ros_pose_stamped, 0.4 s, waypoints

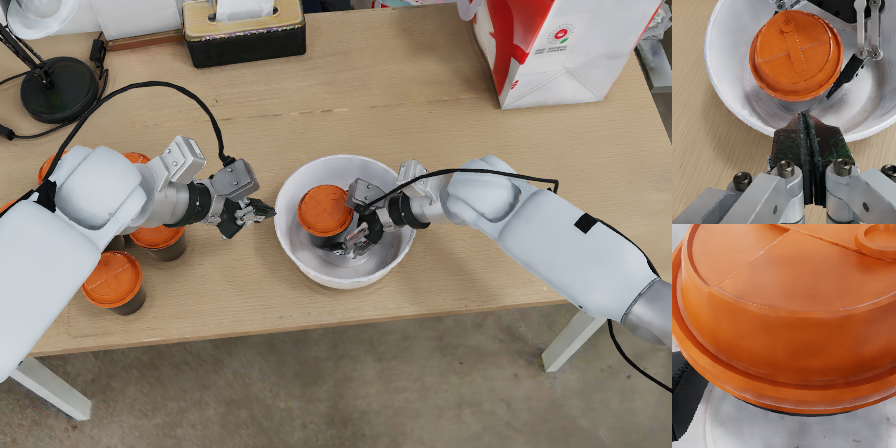R 655 4 38, 26 72 -64, 94 -34 0, 83. L 624 91 166, 23 -61 -76, -94 -35 0, 0. Camera 175 54 1004, 44 -6 -89, -13 -99 0
right_pose: {position: {x: 0.6550, y: 0.0041, z: 0.0379}, orientation: {x: -0.742, y: -0.521, z: -0.345, w: 0.243}}
right_gripper: {position: 0.0830}
left_pose: {position: {x: 0.6239, y: 0.0909, z: 0.1657}, orientation: {x: 0.770, y: -0.536, z: 0.285, w: 0.195}}
left_gripper: {position: 0.0000}

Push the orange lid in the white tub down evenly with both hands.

right_pose: {position: {x: 0.6342, y: -0.0475, z: 0.0979}, orientation: {x: -0.742, y: -0.521, z: -0.344, w: 0.243}}
right_gripper: {position: 0.0875}
left_pose: {position: {x: 0.6326, y: 0.0658, z: 0.1558}, orientation: {x: 0.770, y: -0.537, z: 0.282, w: 0.198}}
